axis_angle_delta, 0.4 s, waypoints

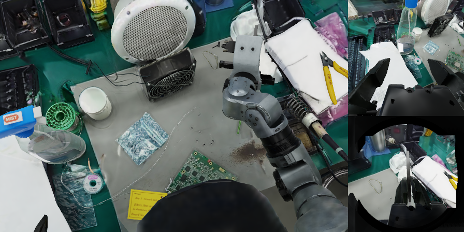R 363 -233 85, 67 -54 -50, -51 -83 22, 8. L 156 281 185, 77 -30 -57, -34 -94 4, 82. Camera 113 26 714, 25 -8 -96, -29 -96 0

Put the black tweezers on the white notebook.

right position: 1.3 -11.4 0.0; rotation: 0.57 0.18 -0.80 17.9; gripper: 0.0
left position: 0.0 0.0 0.0
